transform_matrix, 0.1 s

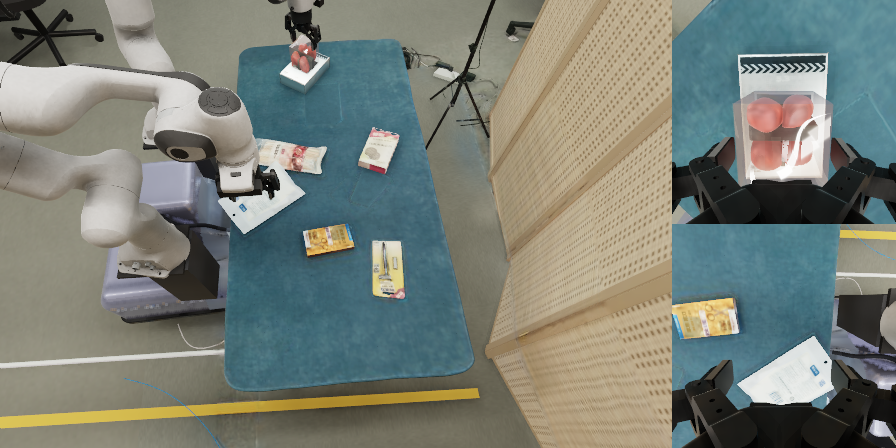R 328 -251 303, -1 0 -100, -100 -2 1, 85. L 473 511 148, 0 1 -100, 80 -60 0, 85. Camera 501 -756 1125, 4 45 -89, 100 -7 0
right matrix: 0.015 -1.000 -0.015 0.328 -1.000 -0.016 0.003 -0.251 -0.003 0.015 -1.000 0.303; gripper: 0.085
left matrix: 0.602 0.799 0.002 0.473 0.799 -0.602 0.009 0.511 0.009 -0.004 -1.000 0.148; gripper: 0.085

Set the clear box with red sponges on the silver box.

left matrix: 0.603 0.798 -0.001 0.472 0.798 -0.603 0.006 0.510 0.004 -0.004 -1.000 0.182
